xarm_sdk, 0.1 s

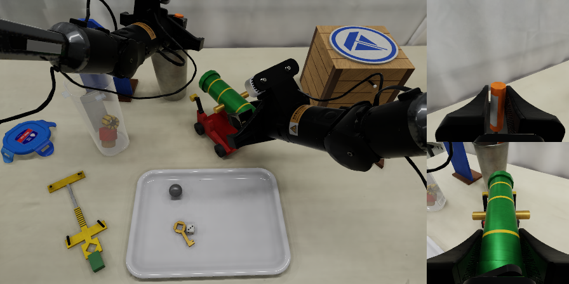R 390 -50 108, 67 52 -53, 60 -80 -3, 42. L 583 80 170, 90 -34 -27, -37 -92 -9, 17. Camera 20 10 484, 63 -1 -78, 1 -100 2
right.set_servo_cartesian([390.0, -50.5, 107.6, -177.2, -57.9, 34.7])
right.set_gripper_position(363)
left.set_servo_cartesian([583.4, 80.4, 170.2, -160.9, -73.3, -40.2])
left.set_gripper_position(143)

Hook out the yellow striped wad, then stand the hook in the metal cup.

right.set_servo_cartesian([392.3, -48.0, 105.1, -177.3, -57.8, 34.9])
right.set_gripper_position(0)
left.set_servo_cartesian([583.4, 80.5, 170.1, -161.0, -73.3, -40.2])
left.set_gripper_position(0)
